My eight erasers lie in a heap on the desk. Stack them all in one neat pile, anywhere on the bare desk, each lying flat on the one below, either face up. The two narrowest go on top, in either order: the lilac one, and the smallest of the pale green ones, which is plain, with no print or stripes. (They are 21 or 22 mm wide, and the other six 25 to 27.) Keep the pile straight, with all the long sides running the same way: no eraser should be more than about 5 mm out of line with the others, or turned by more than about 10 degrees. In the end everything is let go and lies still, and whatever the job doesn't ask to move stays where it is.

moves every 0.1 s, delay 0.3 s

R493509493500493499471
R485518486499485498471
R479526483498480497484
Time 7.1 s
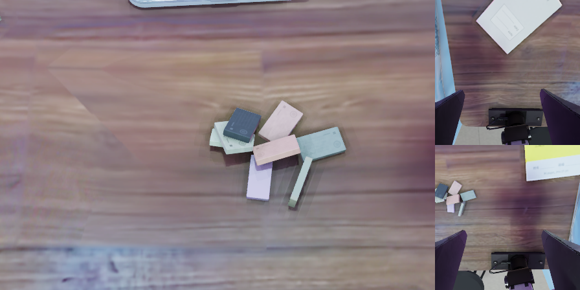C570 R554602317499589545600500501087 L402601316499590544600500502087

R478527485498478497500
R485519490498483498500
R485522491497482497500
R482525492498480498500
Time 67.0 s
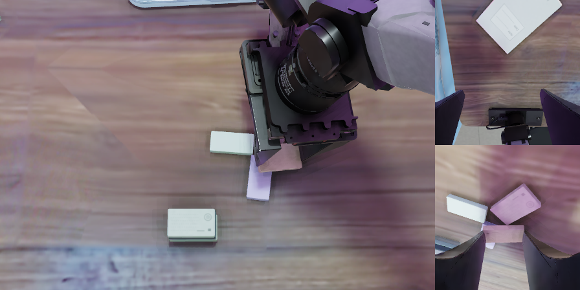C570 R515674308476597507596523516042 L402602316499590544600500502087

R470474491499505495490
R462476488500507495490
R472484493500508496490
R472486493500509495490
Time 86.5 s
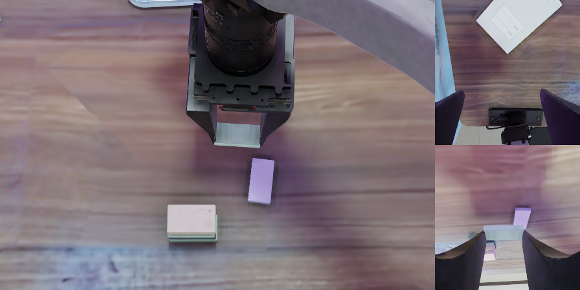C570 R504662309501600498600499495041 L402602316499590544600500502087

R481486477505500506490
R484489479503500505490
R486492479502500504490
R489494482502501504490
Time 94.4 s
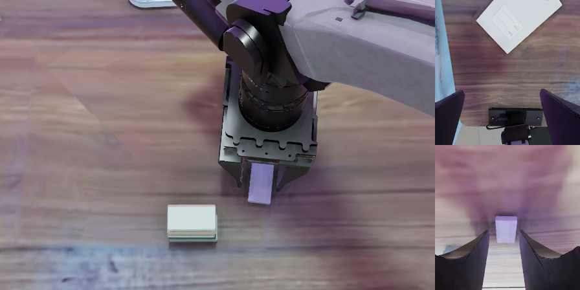C570 R510676302497600499599503489034 L402602316499590544600500502087

R502501501
R502501501
R502501501
hold
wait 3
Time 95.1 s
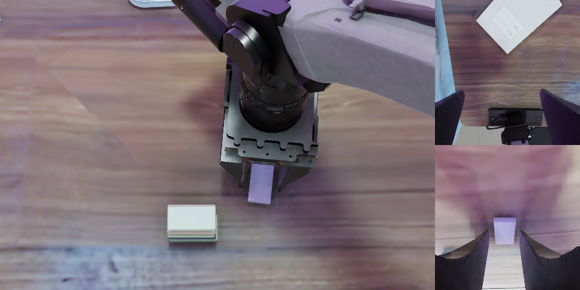C570 R511676302497600499599502490034 L402602316499590544600500502087

R499497501501500500478
R498494502502500501478
R496489504503500502488
R494484506504500503492
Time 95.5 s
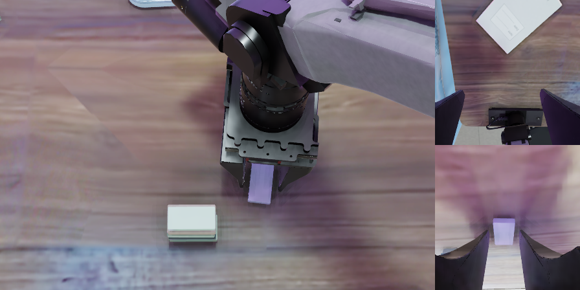C570 R511676302498600499599502490024 L402602316499590544600500502087

R494479506504500504492
R493475507504500504492
R492470507505492504490
R490467509506484505490
R487465509506477505490
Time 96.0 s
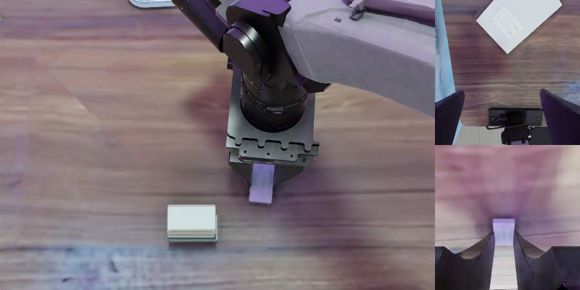C570 R512676302499600499599501490021 L402602316499590544600500502087

R487465507506474505490
R487473505504473504490
R489481502502472502490
R488481501502472502490
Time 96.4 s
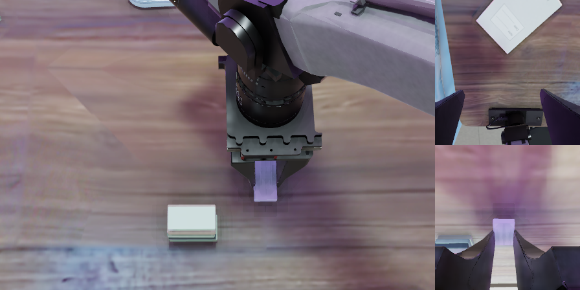C570 R510671302499600498600501508021 L402602316499590544600500502087

R486482501502472502490
R485483500502472503490
R485483500502472503490
R485484499502472502490
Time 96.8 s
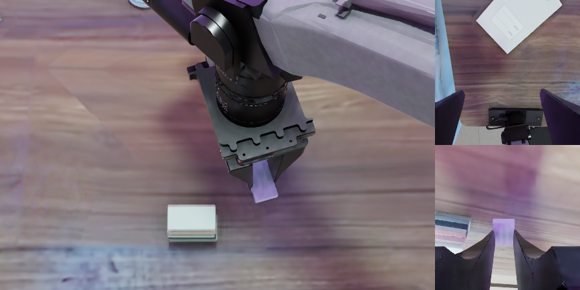C570 R508667300500600498594501535021 L402602316499590544600500502087

R484484498502472502490
R483485498502472502490
R483486498502473503490
R483487498502473503490
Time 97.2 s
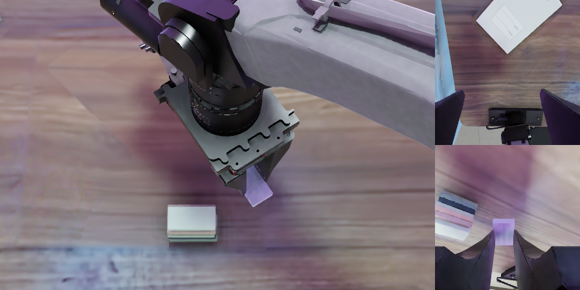C570 R505664298500600498580501560021 L402602316499590544600500502087

R483487497501473502490
R483487497501472502490
R482488497501472503490
R482488496501472503490
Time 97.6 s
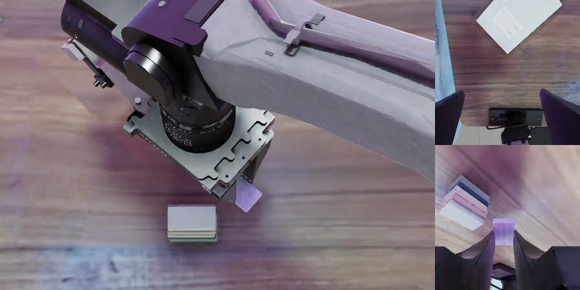C570 R501662295501600498560501580021 L402602316499590544600500502087

R482489496501473503490
R481489495501473503490
R481490495501473502490
R481490495501473502490
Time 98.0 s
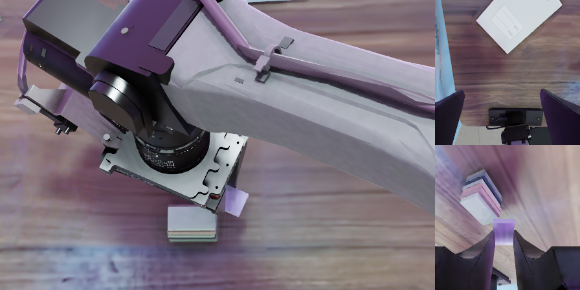C570 R497661293501600498535502593021 L402602316499590544600500502087

R482491496501474503490
R485491498501480503490
R490494500501488503490
R493496501500494502490
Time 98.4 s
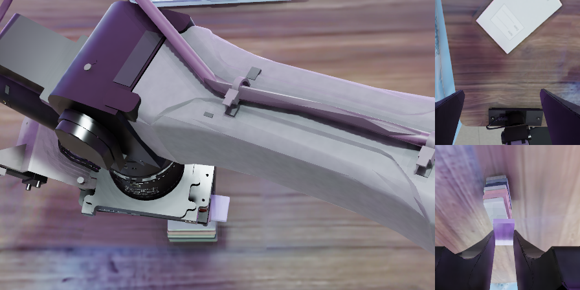C570 R493661290502600498509502600021 L402602316499590544600500502087

R495499501500497502490
R496502500
R497502500
R500502498
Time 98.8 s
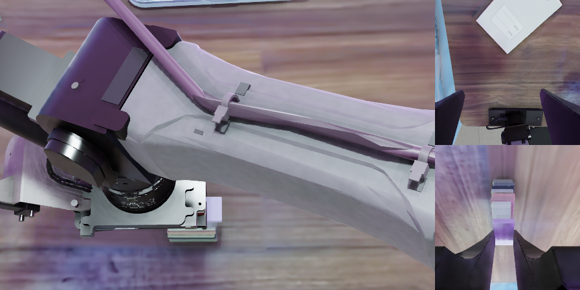C570 R493661289502600498499502600021 L402602316499590544600500502087

R499501498
R499500498
R499500498
R499500498
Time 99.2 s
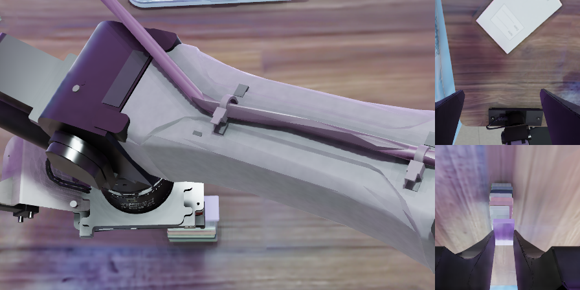C570 R492662290501600499498501600021 L402602316499590544600500502087

R499499498
R499499498
R499499498
R499499498
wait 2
R499501497499502500490
R498503496499504500490
R498504496499504500490
R498506497499503500490
R500507498
R500507498
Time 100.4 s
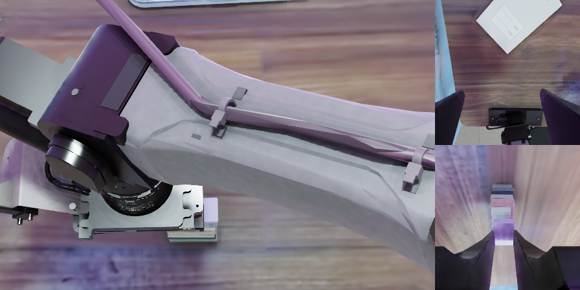C570 R492662289501600499499501600021 L402602316499590544600500502087

R500506498
R500504499
R500503498
R500503498
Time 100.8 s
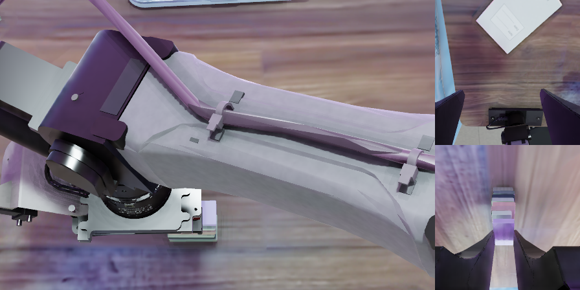C570 R491663289501600499499501600021 L402602316499590544600500502087

R500503498
R500503499
R500502499
hold
hold
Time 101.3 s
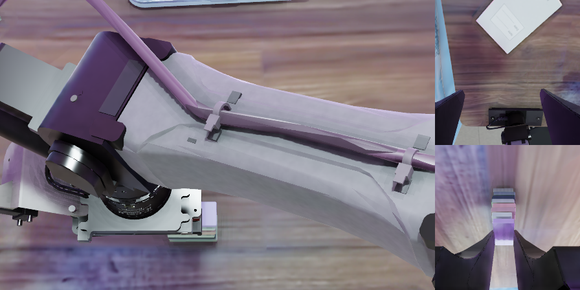C570 R492664289501600499500501600021 L402602316499590544600500502087

hold
R499497500500500501516
R498494501501500501516
R496488502502500503511
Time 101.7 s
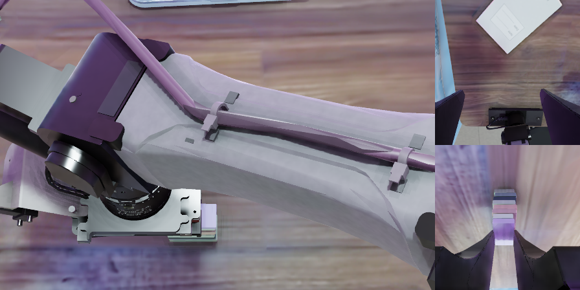C570 R492664288501600498501502600021 L402602316499590544600500502087

R495483503503500504500
R495478503503499505500
R494473503503499505500
R496463502503499505500
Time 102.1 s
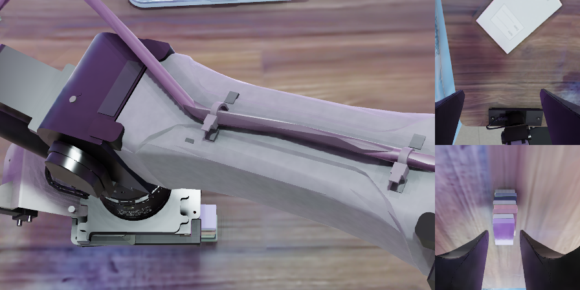C570 R491664288501600498501502600036 L402602316499590544600500502087

R497454502504499507500
R499448500505499508540
R502446499505499508540
R506446497505499508526
R508447496505499508505
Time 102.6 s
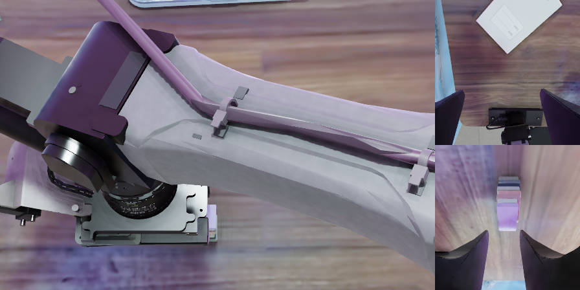C570 R494657287503600497501503600053 L402602316499590544600500502087

R504464498504499507500
R498481501503500505500
R497493502502500503500
R497497502501500502500
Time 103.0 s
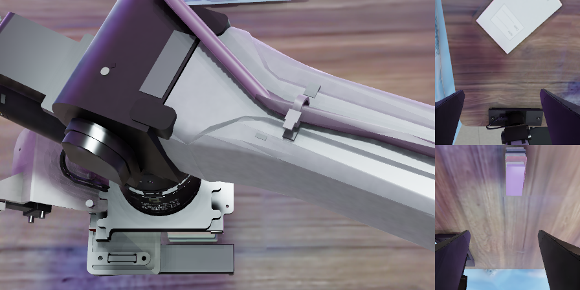C570 R498646285501600498501502600079 L402602316499590544600500502087

R498500502501499501500
R499502501500499500500
R500505501500499499500
R500506500
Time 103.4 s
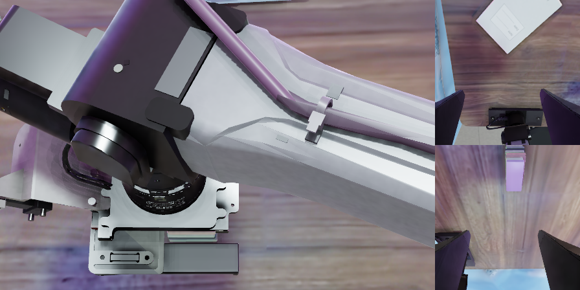C570 R498646285500600499501501600079 L402602316499590544600500502087

R501505500
R501503500
hold
hold
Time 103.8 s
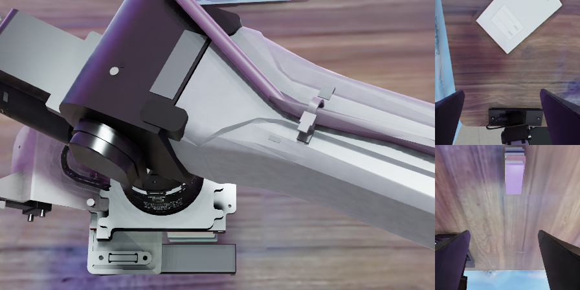C570 R498648285501600498501502600079 L402602316499590544600500502087

hold
hold
hold
hold
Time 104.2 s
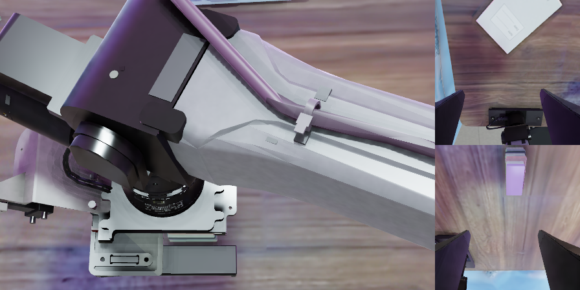C570 R498648285501600498501502600079 L402602316499590544600500502087

hold
hold
hold
hold
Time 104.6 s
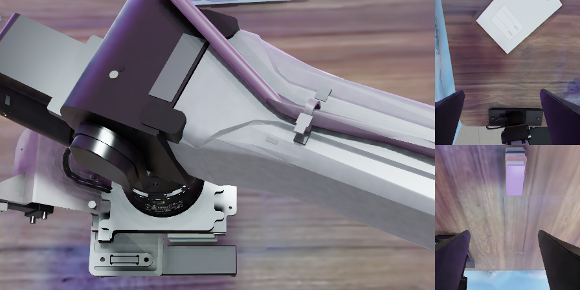C570 R498648285501600498501502600079 L402602316499590544600500502087

hold
hold
hold
hold
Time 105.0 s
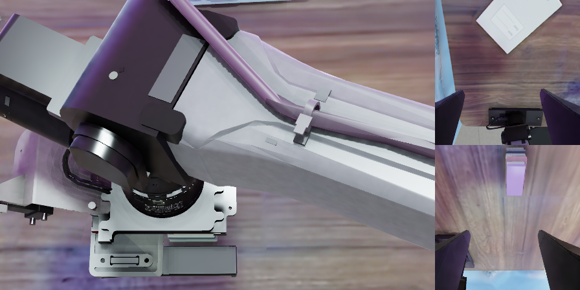C570 R498648285501600498500502600079 L402602316499590544600500502087

done
